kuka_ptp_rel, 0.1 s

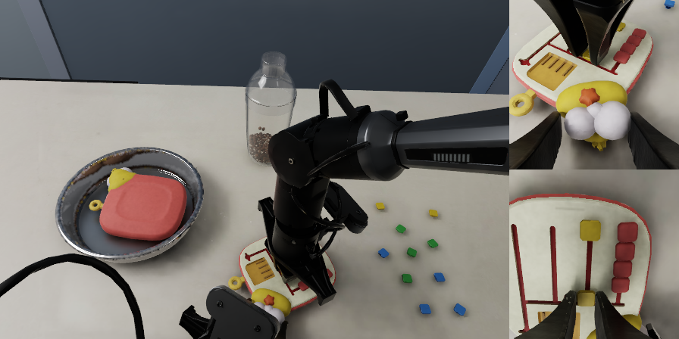R joints 48 114 -69 6 57 102, 240 -57 35, -2 1 -100, -88 -48 2, 13. L joints -83 120 -34 -64 -51 9, 171 -22 25, 73 -42 -54, -50 -87 0, 52. Camera 0 7 509, 68 -2 -73, 3 -100 4

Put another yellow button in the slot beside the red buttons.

R: PTP_REL {A1 -0.26, A2 0.51, A3 -0.98, A4 0.00, A5 0.48, A6 -0.17}
R: GRIP(0.0)
L: GRIP(15.9)
